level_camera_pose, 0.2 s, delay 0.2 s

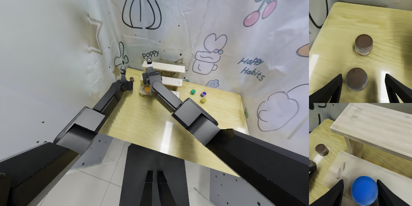R -28 432 439, -18 64 75, 98 1 22, 46. L -197 529 461, 10 65 76, 99 -1 -12, 59. Base. Camera 573, 1 88 48, 100 -1 0
R493608360482564575598501522046 L451632365510565576599499488059 B500500500

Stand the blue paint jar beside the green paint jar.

R494609360483564575598501521028 L451627364510564576599499488060
